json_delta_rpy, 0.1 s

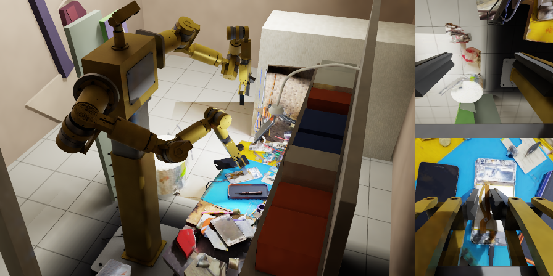R 475 80 24, 32 30 -90, 68 -73 0, 18. L 359 487 148, 3 0 -100, 2 -100 0, 91. Camera 860 -1475 1290, -28 78 -56, 94 34 0

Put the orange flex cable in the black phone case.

{"right": {"position": {"x": 1.2, "y": 0.3, "z": 1.3}, "rotation": {"roll": 0.0, "pitch": -0.2, "yaw": 0.1}, "grip": 0.15}}
